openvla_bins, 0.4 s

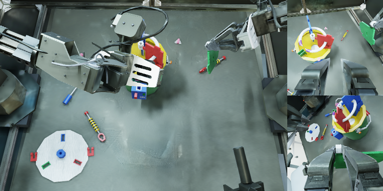R 165 -124 668, -82 16 55, 42 -47 77, 10. L 8 -69 665, 45 -19 87, 88 28 -39, 23. Camera 836, -1 -44 -90

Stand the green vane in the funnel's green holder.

123 137 126 120 124 145 0 163 142 127 135 130 122 95
